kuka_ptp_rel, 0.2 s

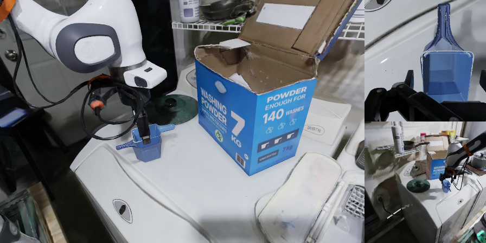R joints -4 -15 2 -151 0 136 24, 412 -18 85, 1 1 -100, 44 90 1, 88. Camera 197 -455 441, 52 64 -57, 73 -68 -9

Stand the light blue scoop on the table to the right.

; hold
